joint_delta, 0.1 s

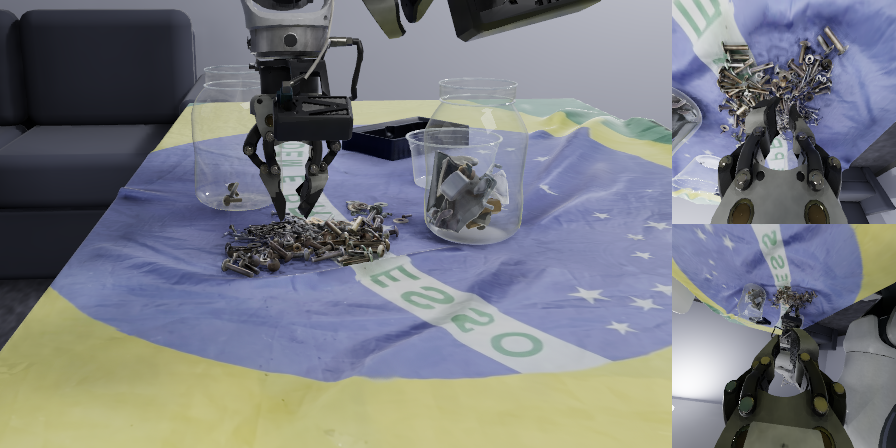R joints 45 -44 -69 -83 123 44 36, 447 -256 243, 4 61 -79, -95 -22 -21, 14. L joints 22 -74 -1 -77 35 -24 -64, 386 18 40, 1 -14 -99, -100 -4 -1, 11. Camera 371 -774 266, 7 95 -29, 100 -7 0

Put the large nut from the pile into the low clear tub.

R500500500500500500500501 L503497503504503500501499
